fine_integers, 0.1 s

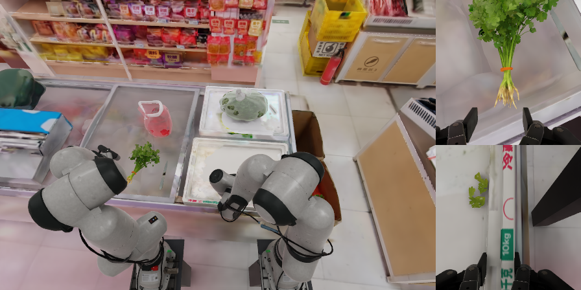R 257 -107 54, -3 -34 -94, -100 9 0, 37. L 385 550 169, 23 -13 -97, -50 -87 0, 61. Camera -151 -2 1255, 55 1 -83, 0 -100 -1
25688,-10679,5418,19351,-21085,3410,3660,38455,55009,16878,29480,-7911,3932,6144

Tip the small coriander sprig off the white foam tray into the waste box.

25756,-10569,4752,19333,-21092,3399,0,38445,54992,16869,29470,-7909,3926,6156
